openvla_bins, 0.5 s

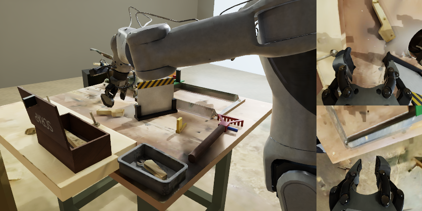R 383 -253 1262, -36 92 14, -50 -32 81, 34. L -176 -18 953, -28 81 51, 56 -30 78, 76. Camera 427, 0 -93 -37

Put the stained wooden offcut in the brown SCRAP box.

128 128 128 128 128 128 73 124 124 153 129 124 127 162
